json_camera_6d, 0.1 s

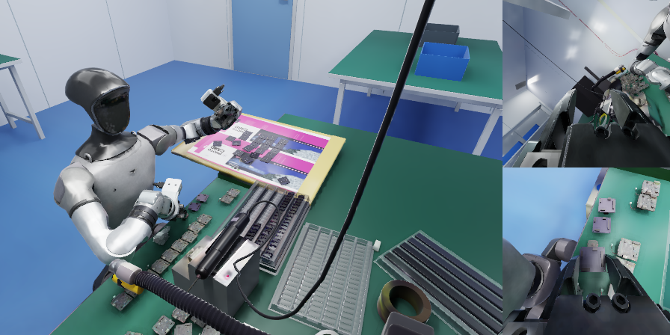R -229 143 979, 7 26 96, 99 9 -10, 37. L -87 -133 865, -17 33 -93, -65 67 36, 48. Camera 729, 0 -82 -57
{"right": {"position": [-0.229, 0.143, 0.979], "rotation": [0.116, -0.960, 0.254, 0.990, 0.093, -0.103], "gripper": 0.037}, "left": {"position": [-0.087, -0.133, 0.865], "rotation": [-0.745, -0.659, -0.103, -0.646, 0.674, 0.358], "gripper": 0.048}}

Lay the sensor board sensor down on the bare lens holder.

{"right": {"position": [-0.227, 0.143, 0.980], "rotation": [0.118, -0.960, 0.253, 0.990, 0.093, -0.109], "gripper": 0.026}, "left": {"position": [-0.087, -0.133, 0.865], "rotation": [-0.745, -0.659, -0.103, -0.646, 0.673, 0.359], "gripper": 0.049}}
